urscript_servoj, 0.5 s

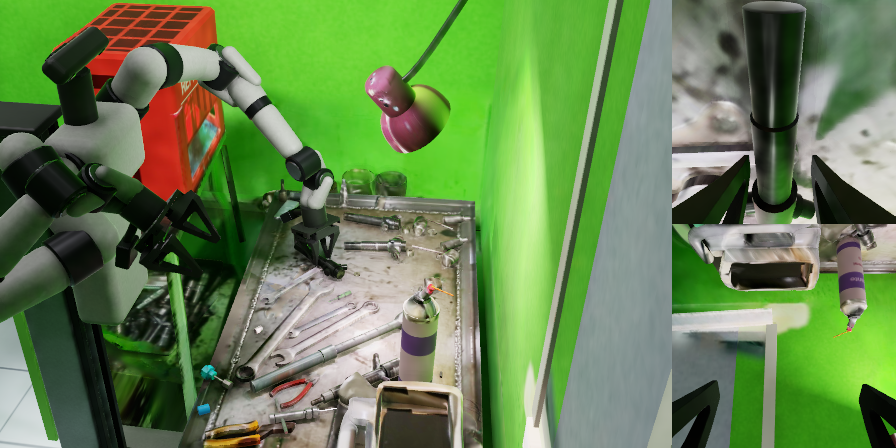R joints 46 72 122 -142 14 -67 -77, 278 -247 401, 77 1 -64, 0 100 1, 89. L joints -50 65 -77 -95 -126 -37 11, 362 299 26, 16 -13 -98, 62 78 0, 39. Camera 628 -1183 1077, -13 83 -54, 99 15 0
servoj([0.7976, 1.2529, 2.1286, -2.4826, 0.2380, -1.1722, -1.3441]) # right
rq_move(3) # right
servoj([-0.8754, 1.1284, -1.3481, -1.6576, -2.1979, -0.6542, 0.1914]) # left
rq_move(144) # left

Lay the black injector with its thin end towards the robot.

servoj([-0.8790, 1.1325, -1.3479, -1.6627, -2.1948, -0.6573, 0.1910]) # left
rq_move(255) # left
